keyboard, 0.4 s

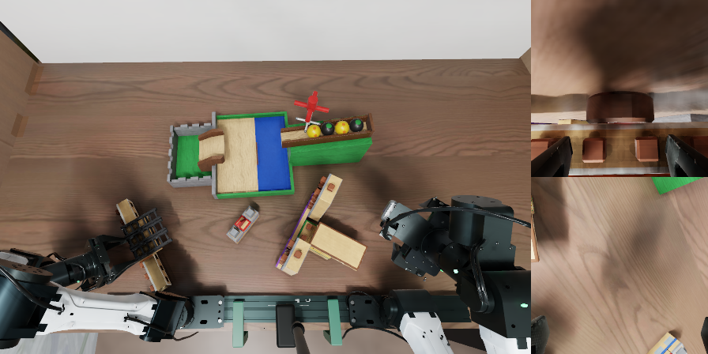R 280 590 108, -2 87 50, 50 -42 76, 89. L -358 765 82, 65 65 40, -52 0 85, 58. Camera 806, -2 94 34, 100 2 0

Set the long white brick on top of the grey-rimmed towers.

L> x1
